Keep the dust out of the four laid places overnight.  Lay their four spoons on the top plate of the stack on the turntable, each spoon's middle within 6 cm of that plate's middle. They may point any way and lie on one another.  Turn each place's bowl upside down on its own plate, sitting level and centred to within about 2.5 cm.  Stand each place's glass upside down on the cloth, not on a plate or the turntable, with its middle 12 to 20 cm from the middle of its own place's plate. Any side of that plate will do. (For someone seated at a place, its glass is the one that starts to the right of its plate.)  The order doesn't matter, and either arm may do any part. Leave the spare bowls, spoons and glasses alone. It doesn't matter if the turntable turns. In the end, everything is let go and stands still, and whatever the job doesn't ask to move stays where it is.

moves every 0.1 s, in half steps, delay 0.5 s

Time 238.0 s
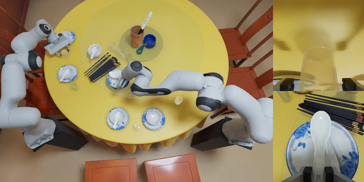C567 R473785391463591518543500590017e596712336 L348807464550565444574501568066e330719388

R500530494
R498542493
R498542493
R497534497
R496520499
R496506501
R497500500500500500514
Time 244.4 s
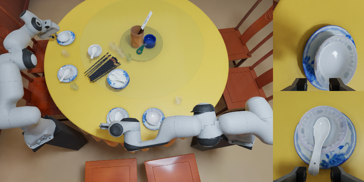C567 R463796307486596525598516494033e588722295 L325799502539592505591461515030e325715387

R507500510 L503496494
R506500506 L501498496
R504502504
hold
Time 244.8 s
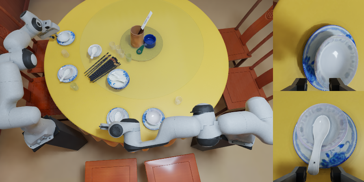C567 R462798306486596525598517492033e587723295 L325800502539592506591461514030e325715387

hold
hold
hold
hold
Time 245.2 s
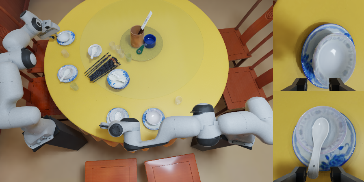C567 R463797308487596526598516491033e587723295 L326799501539592505591461514030e325713386

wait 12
R497498497500502503500 L497502511
R494498497499506507500 L495504520
R490502496499512516500 L495514528
R489506495500518523500 L496526533
R489514497502516521500 L502540527
R494520497503514517500 L506550520e500586508
R494524500503508511500 L510552513e502574507
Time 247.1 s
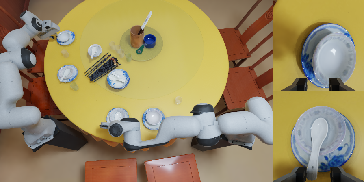C567 R463798308487596526598516490033e587723295 L325799501539592506591461514030e325713386

R492528503502504507500 L514550508e504564504
R492526503e498536490 L517540505e506552503
R489524503e498540490 L517530505e504542501
R487516499504498504500 L513520504497496500494
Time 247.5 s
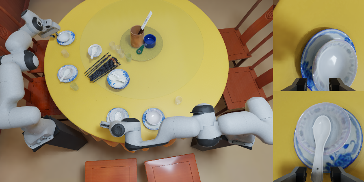C567 R461800308480594527595525483033e587723294 L326801505538592506591461512030e325720388

R484510490504494504500 L510512504497496500494e503522500
R484504487504492504500 L507510501
R486502489504492504500 L504510501
R486502492503494503474 L503510500
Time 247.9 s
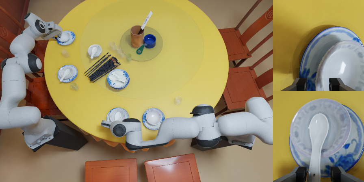C567 R461803309480594527594526479033e587724294 L327807506539592506591461512030e325728388

R486502492503494503474 L504510499
R489504492503494503486 L503510497
R493504493501496501491 L503510497
R496504496501498501491 L503510497
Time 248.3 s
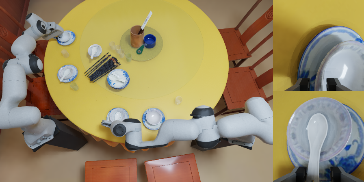C567 R461805310480594528593527477033e587726293 L328809507538592506592462512023e325731388

R499502499500498500491 L503508497
L503508497499500499478
L503508497499500499478
L503506497499500499491
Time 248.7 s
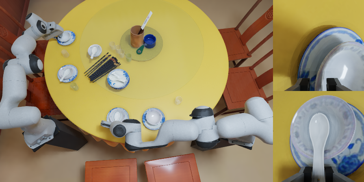C567 R460804309478593528594528479016e587728293 L328809507538592507592462513023e325731388

L498510493499500499492
L498510493499500499492
L498510493
L500510494
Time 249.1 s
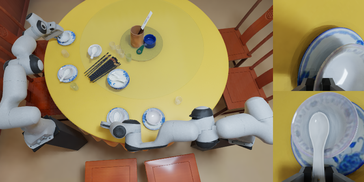C567 R459805309477593529594529480016e587729293 L328809507538592506591462514010e325732388

L500510494
R501488501 L499510496
R501476501 L499510496
R501450501 L499506496
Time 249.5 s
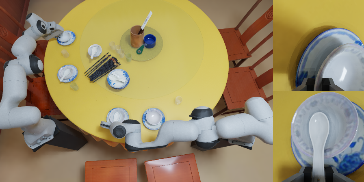C567 R459805309477593528594529481016e587729293 L329809507539592507591461514009e325733388

R501424501 L500502494
R503418500e508442477 L500486494
R510424498e508440474 L500472494
R516448498 L498456493
R520472497501502493490 L498444493
R521488498501504493490 L497442492
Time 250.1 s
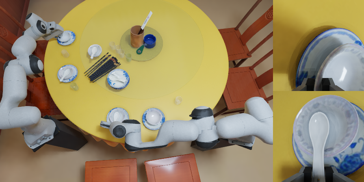C567 R459804309477593529594529481016e587728293 L329809507539592507591460514009e325733388

R521494498500504494490 L496444487496500501495
R518492498500504494490 L496452485
R517488497 L496454485
R514488497 L496454485
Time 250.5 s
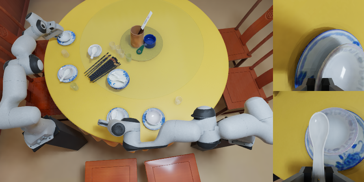C567 R457793309475593528593531481016e588724292 L329807508539592507591460514007e325732388

R513490498 L494452486
R510496501 L494450486
R506502503e501498487 L494454486
R503506503e501506490 L494460486
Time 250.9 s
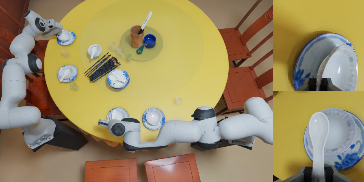C567 R458794309476593528593530481016e588723291 L329803508539592508591460514004e325729388

R500506500 L494466486
R497506497 L494470486
R494508497 L494472486
R494506500 L494470486
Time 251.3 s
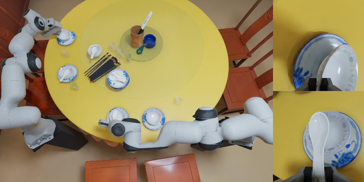C567 R459792309477593528594529480016e588720289 L329800508539592507591460514004e325727388

R493504502 L496472487
R493504502 L498480487
R493502499 L501492487
R491500497 L504506487
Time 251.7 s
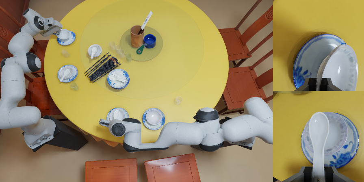C567 R460792309478594528594528479016e589720288 L329799508539592507591460514004e325726388

R491500497 L506514491
R493500499 L506514497
R494500500 L503508503
L500502508
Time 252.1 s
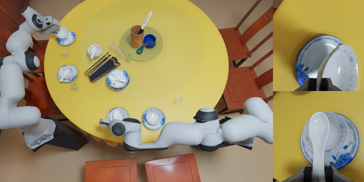C567 R460792309479594528594528479016e589720288 L328795508538592507591461514004e325722388

L499498510
L499498510
R501500504 L500498508
L499498507
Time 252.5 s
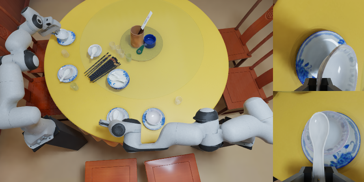C567 R460792309478593528594528480016e589721288 L329796505538592504591461515004e325719388

L500500506
L500500506
hold
hold
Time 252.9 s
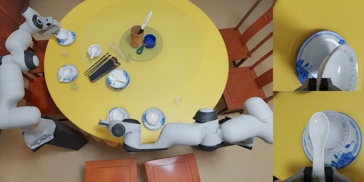C567 R459792309477593528594529480016e588721288 L328796506538592505591462515004e325719388

L499504501
L500506500
L500506500
L500506500
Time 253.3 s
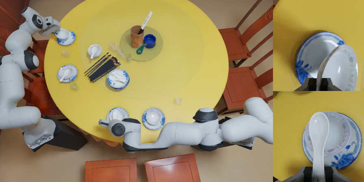C567 R459792309478593529594529480016e588721288 L328795506538592506591461515004e325719388

hold
hold
hold
hold
hold
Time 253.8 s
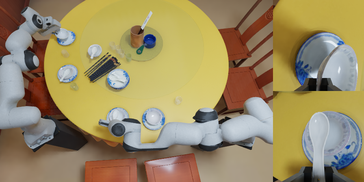C567 R459792309478593528594529480016e588721288 L328796506538592506591461514004e325720388

hold
hold
L506484494
L510468490
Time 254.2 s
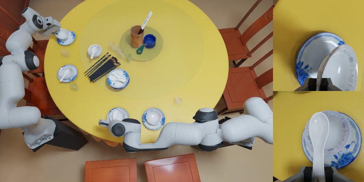C567 R459792309478593528594529480016e588721288 L328796507539592506591461514004e325721388

L528436474500500503497
L546406455
L573392428497498506497
L591390401494496506497
L569422406494496506497
L562444402492494506497
L554462402494492506497
L557470402494492506497
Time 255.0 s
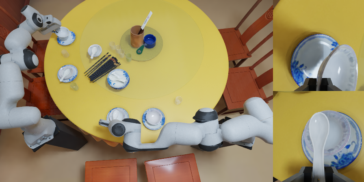C567 R459793309477593528594529479016e588721288 L332789507539592508591461513004e327714387

L547474414496492504497
L554472413496494504497
L558470411497494503497
L565468407499492504497
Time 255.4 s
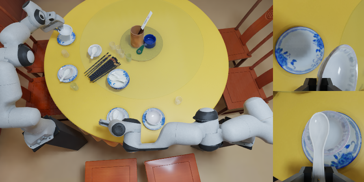C567 R459792309477593528593529479016e589721288 L343778500537592507592462512004e332697382

L554472419499492504497
L557472416499494504497
L560474413499494504497
L567474409499494504497
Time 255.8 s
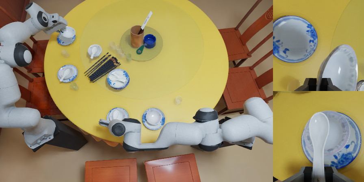C567 R460792309478593528594529479016e589721288 L351775492536593506592463514004e336687376

L554478419499494504497
L560478416500494503497
L561480414500494503497
L568480410500494503497
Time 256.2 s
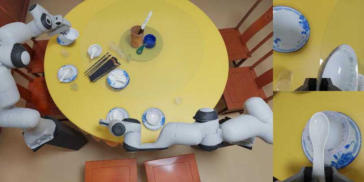C567 R460792309478593528594529479016e589721288 L360771485535593506592464515004e340679371

L555482420500494503497
L557482419500494503497
L560482416500494503497
L565484410500494503497
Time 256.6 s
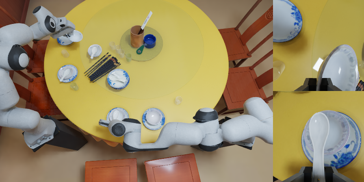C567 R460792309478593528594529479016e589721288 L369769477534594506592465516004e343673365

L553486420500494503497
L554486419501494501497
L555486417503494503497
L562486413503494503497
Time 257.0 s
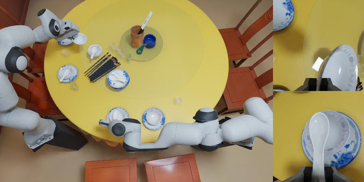C567 R460792309478593528594529479016e589721288 L380767469534594507592466517004e346668359

L553488423
L555488420
L555488417
L561490414501494501497
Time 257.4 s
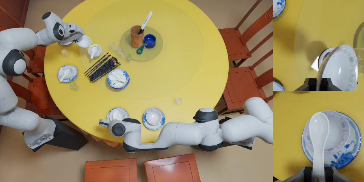C567 R460792309478593528594529479016e589721288 L390766461534594507592466518004e348665355

L548490424503494503497
L550492423503494503497
L553492420503496503497
L560492416
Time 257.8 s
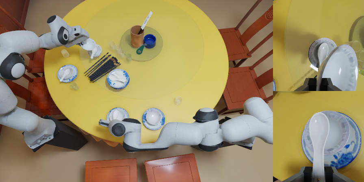C567 R460792309478593528594529479016e589721288 L400765453534594508592465518004e350662350

L547494426
L548494424503496503497
L548496424503494503497
L555496420503494503497
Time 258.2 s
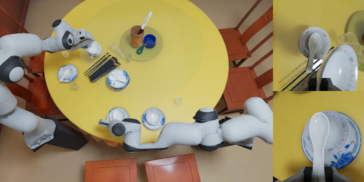C567 R460792309478593528594529479016e589721288 L409765446534594508592465519004e352661347

L544496429504496504497
L547496426504498504497
L548496424504498504497
L555498420504496504497
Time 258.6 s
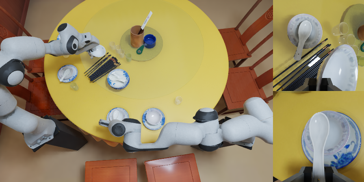C567 R460792309478593528594529479016e589721288 L419765438535593509591464520004e355660344

L543498430504496504497
L544500429
L547500429504496501497
L554502424
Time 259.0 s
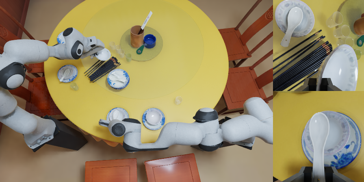C567 R460792309478593528594529479016e589721288 L429765430535593509591464521004e357659341

L543502436
L546506433
L550508434504498501497
L558512431
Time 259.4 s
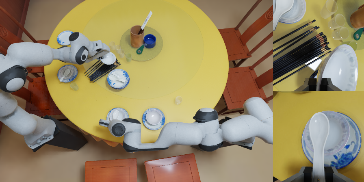C567 R460792309478593528594529480016e589721288 L438765422535593510591464522004e360659339

L549514441506498500497
L553518440
L556520440504496499497
L564522434
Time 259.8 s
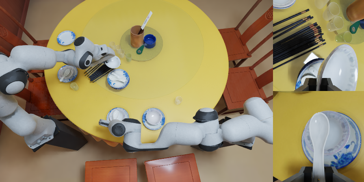C567 R460792309478593528594529480016e589721288 L446766415536593510590463522004e362659338

L553518445
L557520447504498499497
L563522450
L570524448503498497497
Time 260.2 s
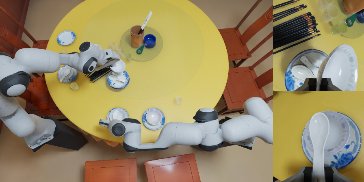C567 R460792309478593528594529480016e589721288 L456767407536593511590462523004e365660336

L559520457
L562524454503498497497
L564528454504496496497
L571532449504496496497
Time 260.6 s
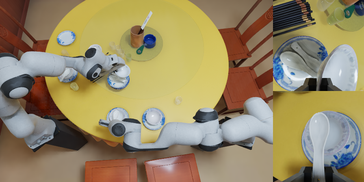C567 R460792309478593528594529480016e589721288 L464769399537592511589462523004e369661335

L560528455
L562534457
L563540458504498496497
L569544455504498496497
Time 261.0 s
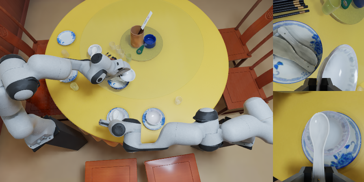C567 R460792309478593528594529480016e589721288 L474772391538592511589460524004e374664335

L557538461
L556548462503498494497
L552554470503498494497
L548556474503498494497
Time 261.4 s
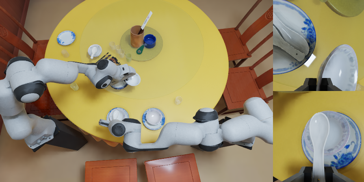C567 R460792309478593528594529480016e589721288 L483776385539591512588459525004e381668334

L542552477
L535546481
L528538485
L522530488
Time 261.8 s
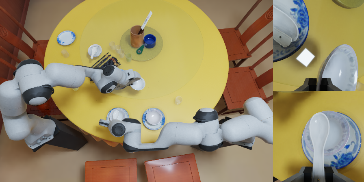C567 R460792309478593528594529480016e589721288 L490781379540591512587458525004e387672333

L518526490
L515522490
L513518490
L511514489501498496497
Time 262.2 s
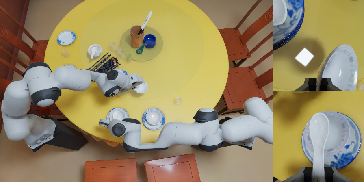C567 R460792309478593528594529480016e589721288 L496790376541590512586457526004e393679333

L508514489
L507516490
L505512489
L505508489
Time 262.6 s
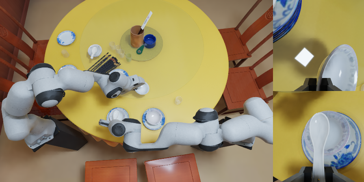C567 R460792309478593528594529480016e589721288 L498794376541590512586457526004e396682334

L507502487501500496525
L507498487501500496525
L505498486501500496521
L503500486
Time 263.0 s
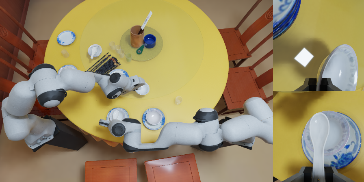C567 R460792309478593528594529480016e589721288 L499797376542590512586456526004e397684334

L500502489
L496504493
L494504497
L493502499
